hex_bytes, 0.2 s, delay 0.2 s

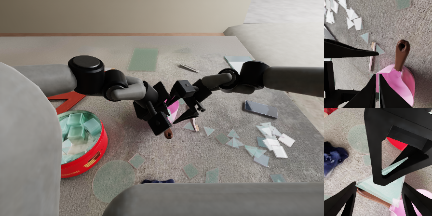R 31 374 340, -73 64 -24, -50 -28 82, 58. L 14 365 331, 52 83 19, -79 55 -26, 4. Base. Camera 603, 0 72 70, 100 0 0

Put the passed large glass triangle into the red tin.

8008008008008008002AD8047FB802800800800FFF800800800
